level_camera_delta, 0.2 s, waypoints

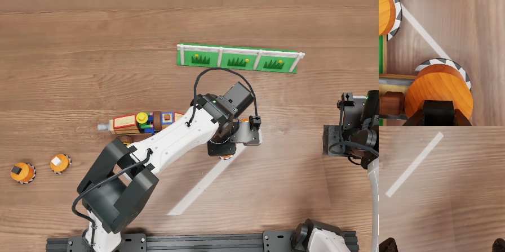R 355 735 226, 9 93 34, 100 -8 -5, 58. L 96 831 241, 26 96 0, 3 -1 -100, 17. Camera 903, 0 94 33, 100 0 0

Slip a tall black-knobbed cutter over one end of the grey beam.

R500500500500500500499 L498501499500500501483
